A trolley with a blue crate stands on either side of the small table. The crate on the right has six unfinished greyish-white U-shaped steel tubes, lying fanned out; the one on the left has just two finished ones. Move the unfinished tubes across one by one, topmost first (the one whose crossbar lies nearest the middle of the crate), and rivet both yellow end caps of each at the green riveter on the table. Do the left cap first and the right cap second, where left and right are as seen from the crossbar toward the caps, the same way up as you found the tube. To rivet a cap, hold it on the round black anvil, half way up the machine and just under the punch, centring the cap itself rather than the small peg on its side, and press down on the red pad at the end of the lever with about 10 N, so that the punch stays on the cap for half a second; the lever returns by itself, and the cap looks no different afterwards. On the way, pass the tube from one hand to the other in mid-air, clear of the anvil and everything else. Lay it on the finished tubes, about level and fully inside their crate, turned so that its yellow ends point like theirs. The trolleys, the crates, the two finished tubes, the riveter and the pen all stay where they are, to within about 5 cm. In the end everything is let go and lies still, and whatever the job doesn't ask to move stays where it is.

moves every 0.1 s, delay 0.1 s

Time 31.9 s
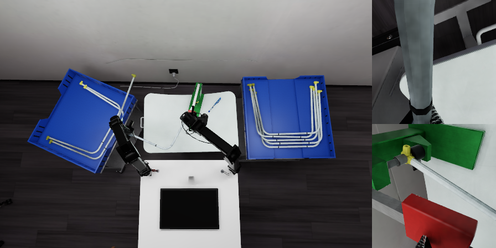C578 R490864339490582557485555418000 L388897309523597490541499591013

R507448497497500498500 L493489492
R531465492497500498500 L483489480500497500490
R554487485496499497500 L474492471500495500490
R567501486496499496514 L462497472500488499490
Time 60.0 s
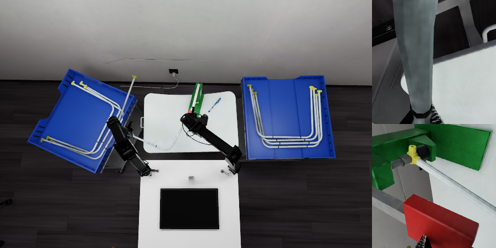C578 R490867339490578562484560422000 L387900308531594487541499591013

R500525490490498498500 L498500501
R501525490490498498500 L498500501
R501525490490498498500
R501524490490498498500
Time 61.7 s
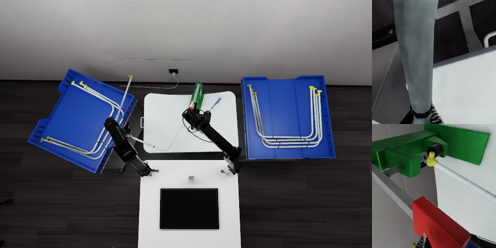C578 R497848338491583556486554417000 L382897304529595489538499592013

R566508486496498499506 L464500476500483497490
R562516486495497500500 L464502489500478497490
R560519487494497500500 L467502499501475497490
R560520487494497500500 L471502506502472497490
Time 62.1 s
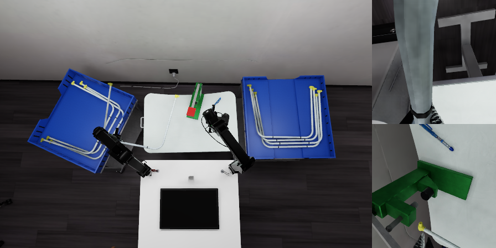C578 R525852333494586550487549414003 L367897296530595494516501599013

R559520487494496500505 L472502507502471497490
R559521487494496500506 L473503508502471497490
R559521487494496499505 L473503509502470497490
R560521487493496499500 L475502510502470497490
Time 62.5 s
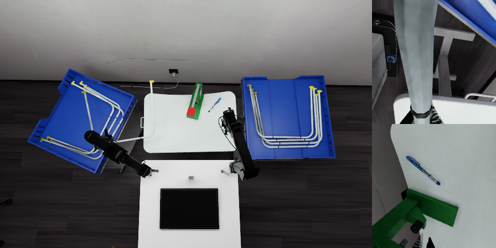C578 R550860329495590543488542410005 L354899297530595505480501598013

R560521487493495500500 L475502510503470498490
R559522485493495500500 L476502511503470498490
R559523485493495500500 L475502512503470498490
R560523486493495500506 L476502513503470498490
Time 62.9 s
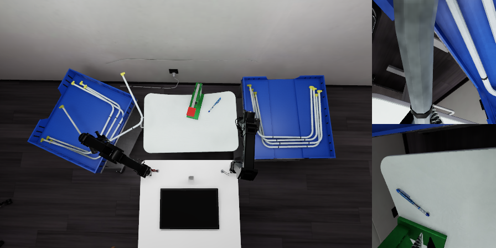C578 R575868325497593535489535407006 L344900298526595516446501584013

R560523486493495500506 L478502514503470499490
R559522486494495500506 L480501514503473499490
R560521487494495500500 L481501514503475499490
R560520488495496500500 L484501513503480500490
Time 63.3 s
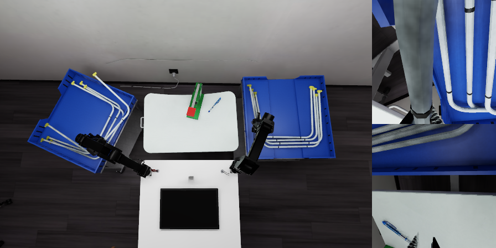C578 R600877320498597526492526404013 L337901302520595523420502560013

R561521488495496500500 L486501511503483500490
R561521488495496499500 L489499510503488500490
R562521488494496499500 L492499509503492500490
R563521487494497499506 L495499507503496500490
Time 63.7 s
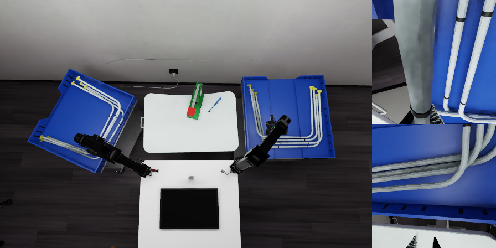C578 R625885317499598519495518402014 L333902304515595527410502543013

R563521486494498500506 L497499505503499501490
R561522485494498500505 L497498505503500501490
R560522486494498500500 L497498504
R558521486493498500500 L498498504
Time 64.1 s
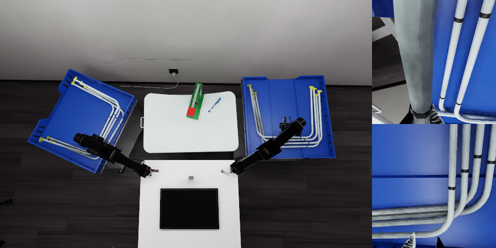C578 R651894313502599511497511401020 L332902304514595527409502541013

R557521486493498500500 L498499503
R548520486494498501500 L498499502
R541518487495499502500
R530517490496499502500
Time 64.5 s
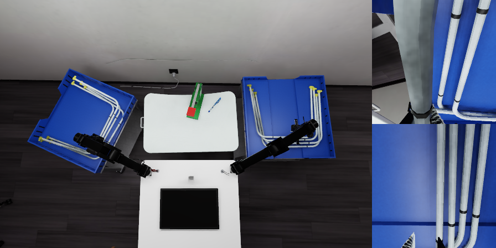C578 R674902310504600503499503400020 L332902305514595529409501541013

R523519492497499502500
R514521494498500502505
R509524494498500503505
R504522496
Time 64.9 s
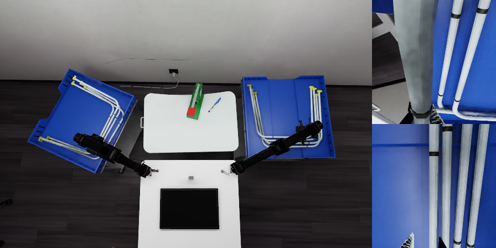C578 R684910308505600500500500400023 L332902305514595529409501541013

R499521497
R498516499
R501512501
R503501502502501498500
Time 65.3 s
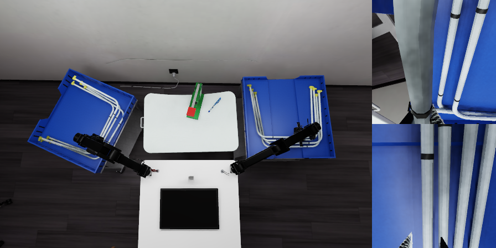C578 R684919307501600497500497400025 L331902305514595529409501541013

R502497502
R501495501
R501495501
R500496501
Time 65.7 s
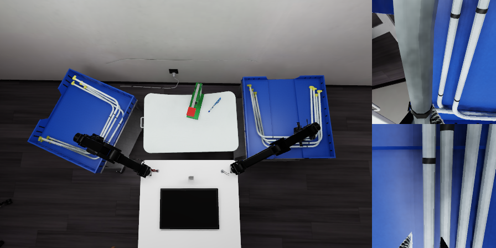C578 R684920307503600498500498400025 L331902305514595529409501541013

R499496501
R498498500
R499498500
hold
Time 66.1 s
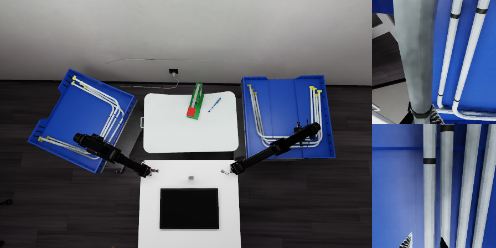C578 R684919307503600498500498400025 L331902305514595529409500541013

hold
hold
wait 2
L500507500
L500515500
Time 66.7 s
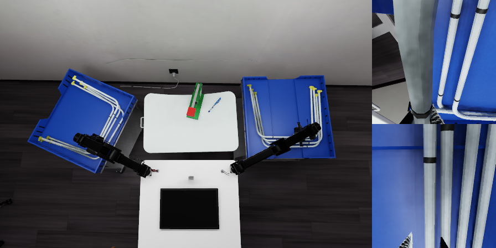C578 R684919307503600499500499400025 L331902305514595530409500541013

R500503500 L501531500
R499507501 L503543499
R499515502 L502548500
R500520503 L500548501
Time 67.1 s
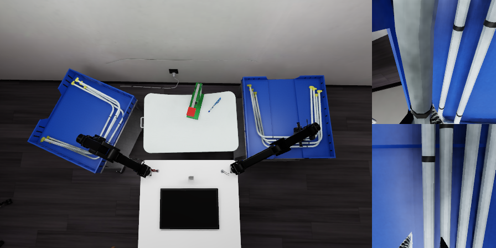C578 R684921307502600498500498400025 L332913305514594530409501542013

R501523503 L499541501
R502524503501501498500 L500534501
R502522503 L501524501
R502519502 L501518501
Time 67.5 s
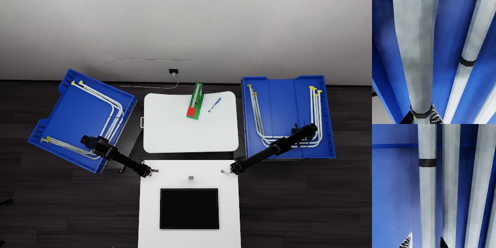C578 R683929307503600499499499400025 L331927305514594530409500542013

R502515503 L502510500499499500514
R500515501 L503505499499499500514
R498512500499499501494 L503497498498499499511
R499508501499499501494 L505491494496499499500
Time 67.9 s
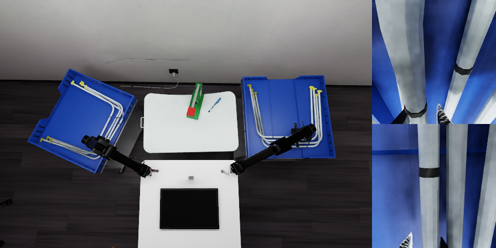C578 R684932307504600500498500400024 L330930306512594532409497542025

R499506501500499501477 L505476494496499499500
R498505501500500501480 L505466493496499498500
R498505502500500501488 L509455492496499498500
R498505502500499501488 L514448491495499498500
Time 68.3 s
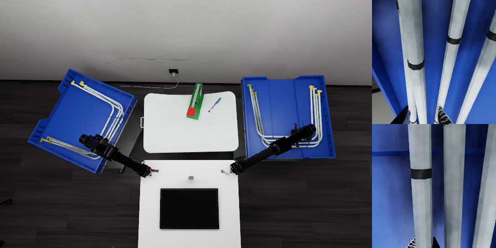C578 R685933307504600498498498400013 L330918307511594533409496542025

R498498501501499501488 L523451492495499498500
R498491500 L529459491495499497500
R497476495 L531472490495499497500
R495462490 L529480490495498497500
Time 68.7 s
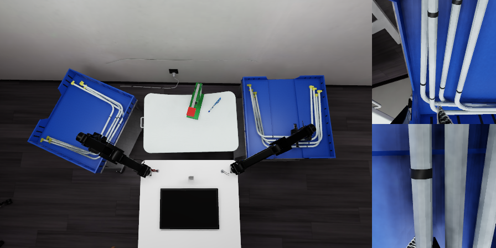C578 R684932306503600498499498400013 L337897307511594533410495543025

R496449485 L522488492495498497500
R498446483 L517493492495498497500
R497453485 L511500492495498497500
R496462488 L508503492495499498500
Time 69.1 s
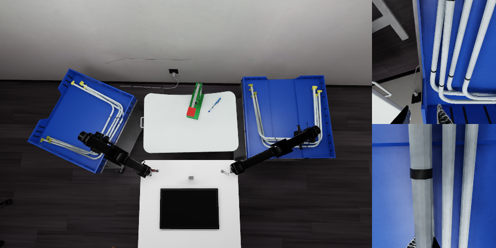C578 R683917301503600498498498400013 L342892307512594533410496542025

R496472493 L506505493495499498500
R497477496 L505505493495499498500
R499483500 L505505493495498498500
R500488501 L504505493495498498500
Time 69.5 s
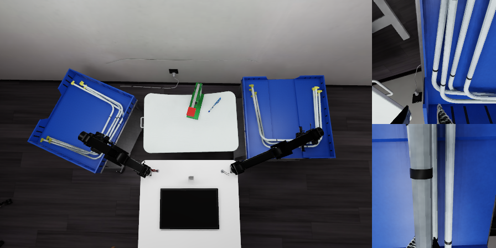C578 R682909297502600497499497400013 L343892307512594533409497542025

R501491502 L503505494496499499500
R501491502 L502503496
R501491502 L501502498
R501492502
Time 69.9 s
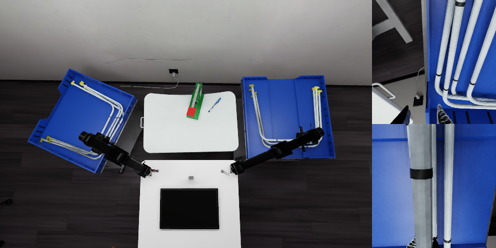C578 R682908297502600497499497400013 L344893305513595530409499542025

R501493502
R500496502
R500498502
hold
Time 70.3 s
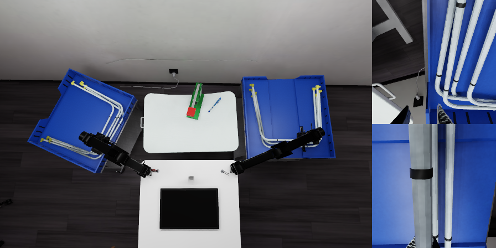C578 R682907297503600499499499400013 L344893305513595529409500541025

hold
hold
hold
R495500500 L508497502501502500500
R491500500500499500490 L515495503502504501500
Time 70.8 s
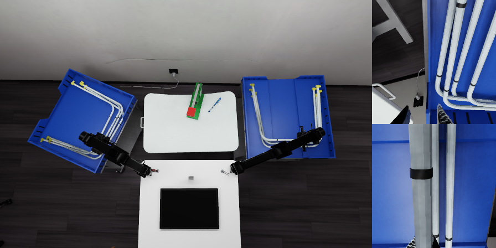C578 R682906298503600499499499400013 L344893305513595529409500542025

R485496502500496499490 L529488505503507502500
R481493504500494497490 L539482508505510503500
R468490504501491497490 L553477511507514504500
R458489505501489498490 L561475512508516505500
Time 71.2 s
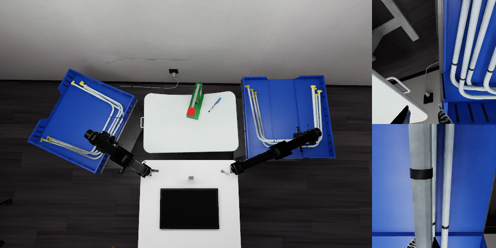C578 R674905297502600499503499400013 L356889307514594530413497550025

R447486505501486498490 L565473514508517505500
R440485506501484497490 L565473514508517504500
R434485506501483497490 L566474512507516504500
R434486506501483497490 L566474511507516504500
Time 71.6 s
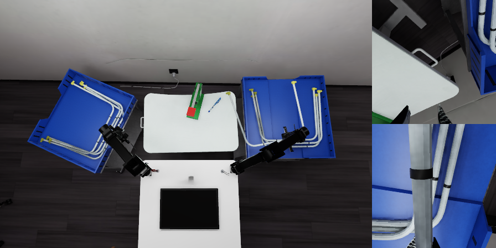C578 R651899297504600500521499402013 L381879313515592536428485568025

R438488505501485498490 L566475510507515504500
R443489505501486499490 L565475510506515504500
R456493510501490499490 L564475511506514504496
R466497515500494500490 L563474512507514505500
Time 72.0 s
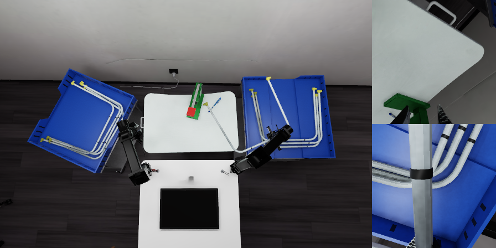C578 R628894298506600503541500409013 L407869318518590539446476581025

R479501515 L564473512508514505500
R487502513 L563472513508514505500
R495502506 L563472515508514504500
R499502501 L564474515507514504500
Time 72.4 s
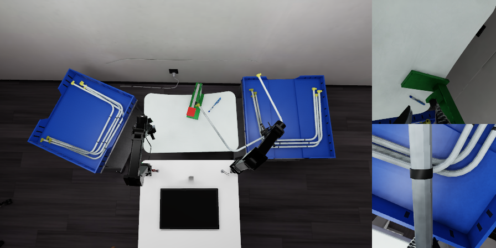C578 R619893304505600504545501411013 L433859323522588542467466588022

R501502499 L565476514507515505495
R501502499 L565476513508515505495
R501502499 L565480513508516505494
R501502499 L566482514508517505500
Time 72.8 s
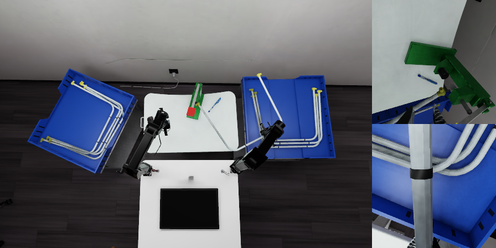C578 R619893304505600504544501410013 L459850329526586543489458590017

R501502499 L562489514508517505493
L557493513508517505494
L547497511508515505495
L539498509507513504500
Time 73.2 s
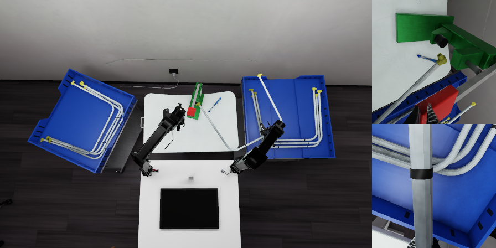C578 R619893304505600503544500410013 L483848335530585544511451587007

L527498508506509503495
L519498506504506502500
L509497504503503501500
L503496503502502500500
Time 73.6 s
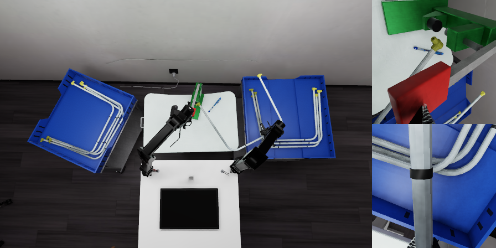C578 R619893304505600503544500410013 L492848337532584544522448583000

L501497502
L501497502
L501497502
L501497502
L501498502
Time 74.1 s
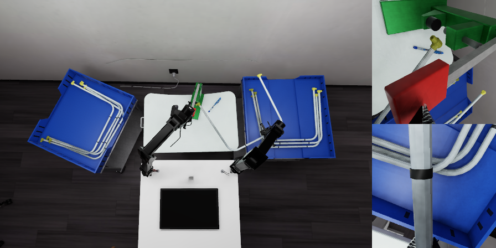C578 R619893304505600503544500410013 L493848337532584544523448582000

L501498502
L500498502
hold
hold
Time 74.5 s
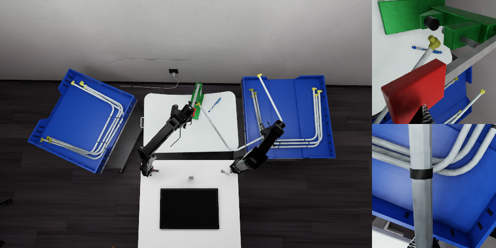C578 R619893304506600503544500410013 L493847338532584545523447582000

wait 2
R500502500
R500505500
R498509502
R496511504
R494510508
R492508511
